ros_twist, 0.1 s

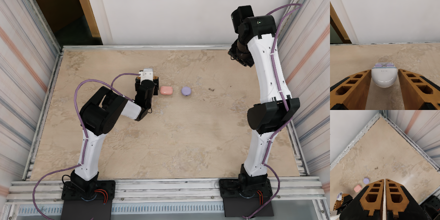R 411 -291 287, 33 -26 -91, -71 -70 -5, 0. L 499 83 70, 96 -3 -28, -3 -100 1, 49. Camera -177 17 950, 49 -1 -87, -2 -100 1

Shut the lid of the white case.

right_twist: {linear: {x: 0.000, y: 0.000, z: 0.000}, angular: {x: 0.00, y: 0.00, z: 0.00}}
right_gripper: {position: 0.000}
left_twist: {linear: {x: -0.002, y: 0.006, z: -0.014}, angular: {x: 0.00, y: 0.00, z: 0.00}}
left_gripper: {position: 0.006}
